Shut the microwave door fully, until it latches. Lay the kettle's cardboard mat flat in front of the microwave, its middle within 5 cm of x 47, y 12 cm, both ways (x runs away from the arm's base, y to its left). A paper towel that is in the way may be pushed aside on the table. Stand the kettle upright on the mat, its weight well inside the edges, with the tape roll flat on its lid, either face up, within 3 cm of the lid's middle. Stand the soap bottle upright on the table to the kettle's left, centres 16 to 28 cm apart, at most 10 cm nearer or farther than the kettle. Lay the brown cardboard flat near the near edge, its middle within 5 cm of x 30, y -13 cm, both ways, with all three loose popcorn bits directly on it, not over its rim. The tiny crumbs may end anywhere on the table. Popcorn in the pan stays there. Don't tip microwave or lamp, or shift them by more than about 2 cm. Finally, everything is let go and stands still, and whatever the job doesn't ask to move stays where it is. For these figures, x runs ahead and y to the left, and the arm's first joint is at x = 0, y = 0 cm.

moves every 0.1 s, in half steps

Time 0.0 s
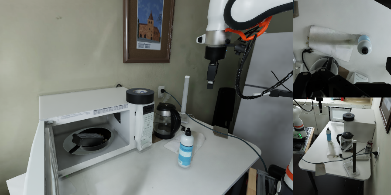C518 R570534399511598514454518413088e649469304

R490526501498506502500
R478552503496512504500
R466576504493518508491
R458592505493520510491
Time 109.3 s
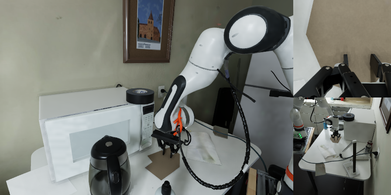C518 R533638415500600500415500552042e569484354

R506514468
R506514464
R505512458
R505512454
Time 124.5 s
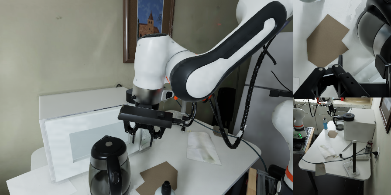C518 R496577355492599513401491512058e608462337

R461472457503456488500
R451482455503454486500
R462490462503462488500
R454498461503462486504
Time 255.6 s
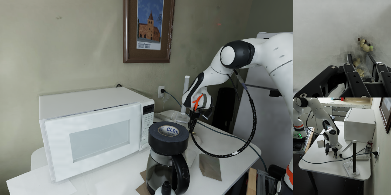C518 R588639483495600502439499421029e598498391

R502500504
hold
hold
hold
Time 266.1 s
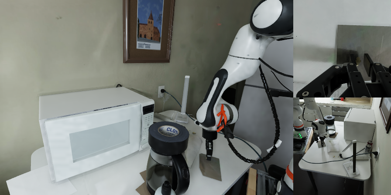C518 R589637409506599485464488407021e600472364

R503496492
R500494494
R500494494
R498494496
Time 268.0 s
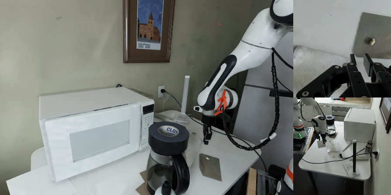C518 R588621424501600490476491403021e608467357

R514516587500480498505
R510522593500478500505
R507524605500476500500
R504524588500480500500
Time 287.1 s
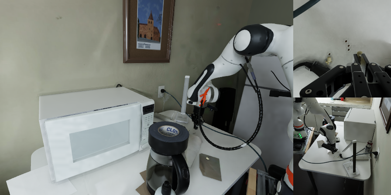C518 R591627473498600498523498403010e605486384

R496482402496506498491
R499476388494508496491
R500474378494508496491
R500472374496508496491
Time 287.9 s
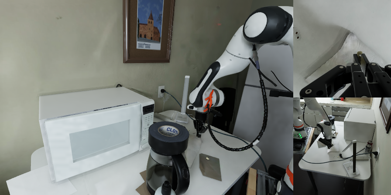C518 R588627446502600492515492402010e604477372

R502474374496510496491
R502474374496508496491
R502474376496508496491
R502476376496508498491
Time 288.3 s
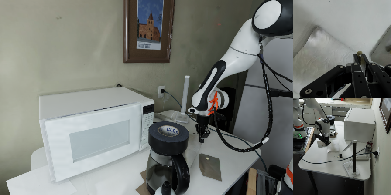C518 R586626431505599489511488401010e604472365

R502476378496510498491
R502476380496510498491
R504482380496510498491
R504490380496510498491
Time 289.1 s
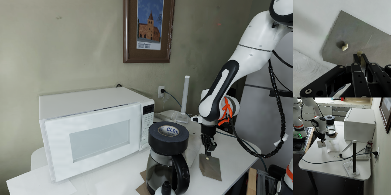C518 R585628405508598484503483401010e606467356

R507516456
R506518466
R504520474
R504522476
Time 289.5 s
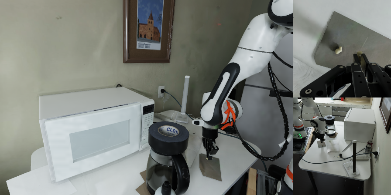C518 R586631402508598484503484401010e605468357

R504524476
R504522476
R503522478
R505520478
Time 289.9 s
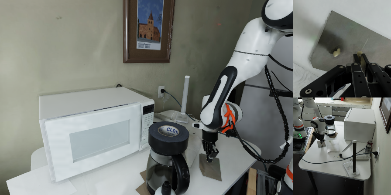C518 R586634401508598484503484401010e603469359

R505516480
R505510482500502504514
R505504484500502504513
R505502484500500504513
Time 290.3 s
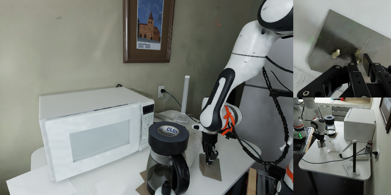C518 R586636401508598485502484401021e602470361

R507500486
R509498487
R509498489
R507496492
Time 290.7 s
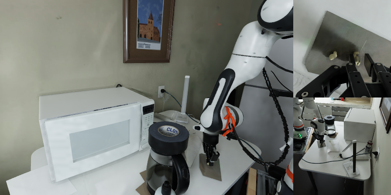C518 R587637399507598484502484401023e602470361

R502494496
R498494498
R498492500
R498492500
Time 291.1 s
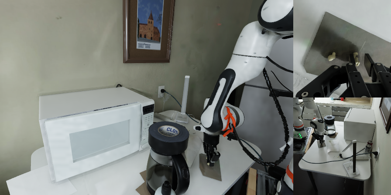C518 R587637399507599484503484401023e602470361

R500494500
R500496498
hold
hold
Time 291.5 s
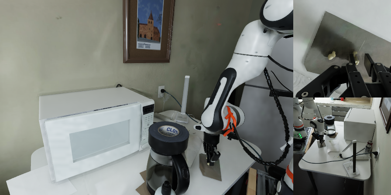C518 R587636399507599485503484401023e603469360

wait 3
R498472506
R495444512
R494420538500504500500
R494406566502508502500
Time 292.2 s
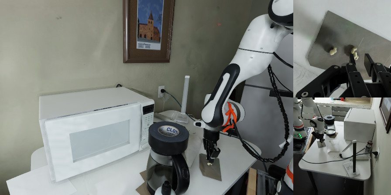C518 R586630401505599484503484401023e606467356

R494428588506514502500
R498456600506516502500
R501484602506516502500
R503502604504518502500
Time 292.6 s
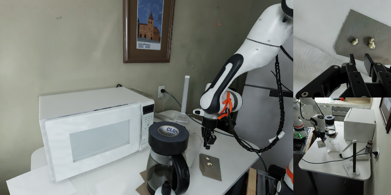C518 R585621414500599489497489401023e610465352

R501512606502518502500
R501520610500516502500
R501524612500514502500
R501526614502514502500
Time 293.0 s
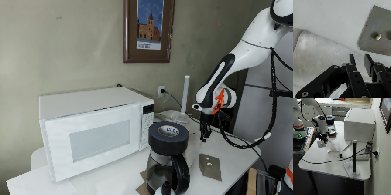C518 R585620428496600493488493401023e608468358

R499528614502514504500
R497528614502514504500
R495528614502514504500
R493528614500514504500
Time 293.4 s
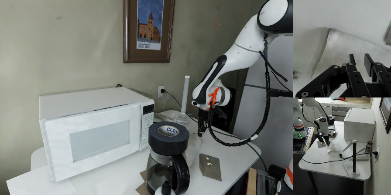C518 R586620443493600497480496402023e607471365

R491528614500514504500
R491528614502514506500
R491530614502514506500
R489532612502514506500
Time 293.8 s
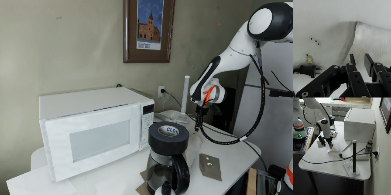C518 R586620458489599501472498404023e606476372

R489532612502514506500
R487532605502512506500
R489532583500508504500
R487532571498508504500
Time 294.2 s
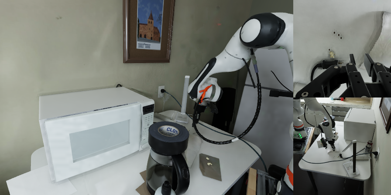C518 R586620471486599505467500406023e605481378

R488532563498508502500
R488530557498508502500
R489530551498508502500
R489530543496508502500
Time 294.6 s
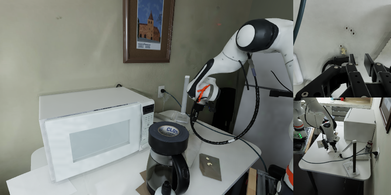C518 R586620478485599507464501407023e605484381

R490530537496506502500
R488530533496506502500
R488530531496506502500
R488530529496506502500
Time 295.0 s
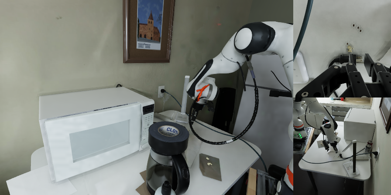C518 R586620482484598508463501407023e605486383

R488530527496506502500
R489530521496506500500
R489530515496506500500
R489528511494504500500
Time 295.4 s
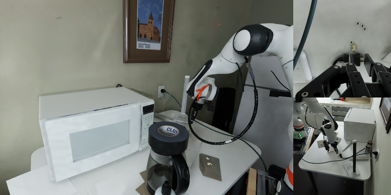C518 R585621484484598508462502407023e605487384

R489528509494504500500
R490528507494504500500
R490528507496504500500
R492526507
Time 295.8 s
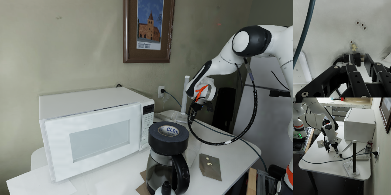C518 R585622485484598507461500408023e604488385

R494520506
R498510504
hold
R502494500
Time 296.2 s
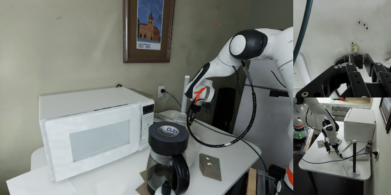C518 R584625485484598507460500408023e604490387

R502492498
R502494496
R502494496
R502496494
R502496494
R502496494
R502496494
R502496494
R502496494
R502496494
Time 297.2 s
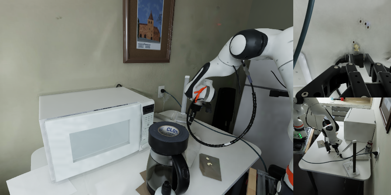C518 R584624486484598507460500408023e604490387

R502498494
R502498494
R502500494
hold
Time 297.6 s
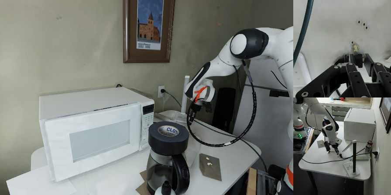C518 R584624485484598507460500408023e604489387

hold
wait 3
R496522504
R492542503
R490550505
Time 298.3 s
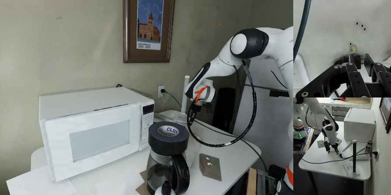C518 R584625484484599506460499408023e604490387

R487558509
R489558517
R489554521
R490548525
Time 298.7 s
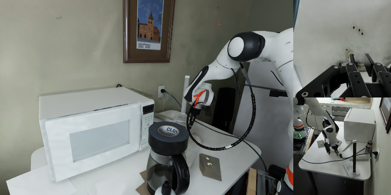C518 R583631482485599505461498408023e603492389

R490538529
R490536531
R490534531
R488536531
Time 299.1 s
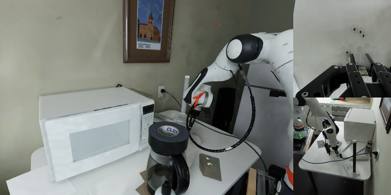C518 R583634482485599504461498408023e603494390

R488538529
R488534529
R490528529
R490522529
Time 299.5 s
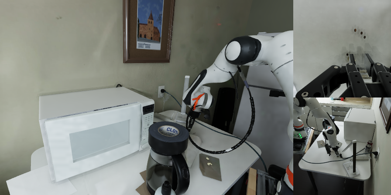C518 R583636482485599504461498408023e602496391

R492518530
R492518528
R492518524
R495516516
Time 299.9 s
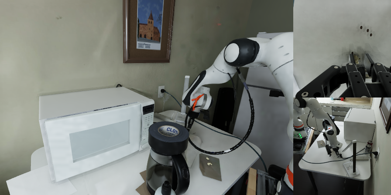C518 R582638485484599506460500408023e602497392

R495510510
R498502504
R500500500
R500500500
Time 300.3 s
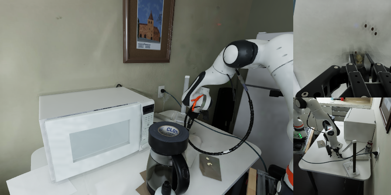C518 R582638486484598507460500408023e602499393

hold
hold
R500500496
R500500494
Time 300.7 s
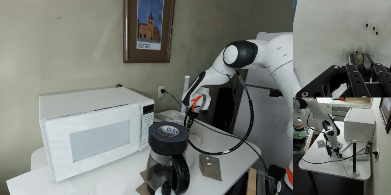C518 R582638487484598507460500408023e602499393

R500500494500500500478
R500500494500500500478
R502500494500500500481
R502500494500500500490
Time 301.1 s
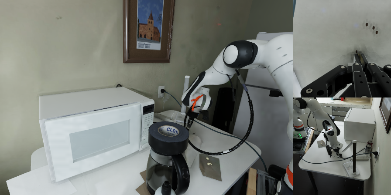C518 R581638487484598507461500408007e602499393

R504500494500500500493
R504500494500500498493
R504500494498500498493
R502500494
R502500494
R502500494
R502500494
R502500494
R502500494
R502500494
R502500494
R502500494
R502500494
R502500494
